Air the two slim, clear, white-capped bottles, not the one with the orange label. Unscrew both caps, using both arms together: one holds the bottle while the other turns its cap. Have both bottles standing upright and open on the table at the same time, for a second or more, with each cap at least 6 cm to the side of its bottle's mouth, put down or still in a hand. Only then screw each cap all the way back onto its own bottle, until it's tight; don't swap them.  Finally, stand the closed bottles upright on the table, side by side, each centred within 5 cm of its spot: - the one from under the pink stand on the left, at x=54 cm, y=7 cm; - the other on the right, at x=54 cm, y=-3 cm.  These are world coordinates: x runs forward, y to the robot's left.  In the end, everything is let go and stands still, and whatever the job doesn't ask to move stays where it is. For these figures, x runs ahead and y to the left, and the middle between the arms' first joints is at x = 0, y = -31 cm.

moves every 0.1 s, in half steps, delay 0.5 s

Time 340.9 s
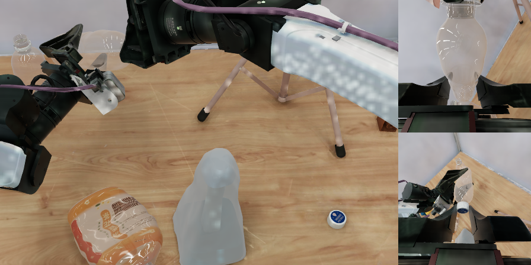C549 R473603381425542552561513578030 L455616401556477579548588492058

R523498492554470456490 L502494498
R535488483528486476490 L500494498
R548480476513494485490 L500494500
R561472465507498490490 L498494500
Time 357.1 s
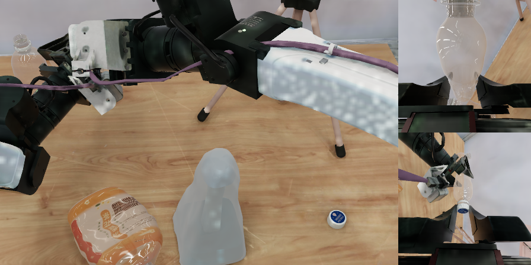C549 R472604381428546553498423564029 L453618402555478581548587491058

R506500496364580600490 L506494498
R504500496362582600490 L504494498
R502500498362582602490 L500494500
R502500498385568583490 L498496500
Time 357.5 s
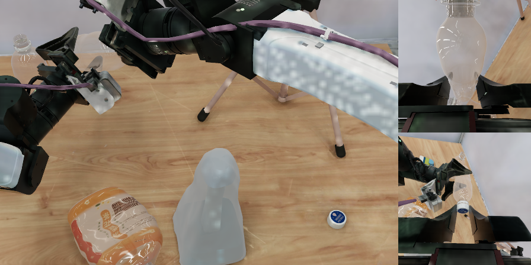C549 R471604382428546552539465585029 L453617402555478581548587491058

R500502498409554567490 L498498502
R500500496430542553490 L498494500
R500498496440536546490 L498492500
R502496494447534542490 L500490500
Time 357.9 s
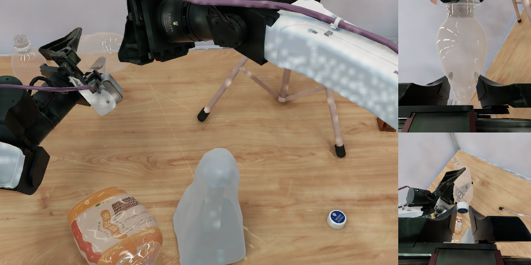C549 R473604382428545552569539562029 L454617402557478579548587490058

R504494494449532542490 L500488498
R504492496449534540490 L500484498506500498490
R500500500500500500490 L500480498508500499490
R500500500500500500490 L500480498510500499490
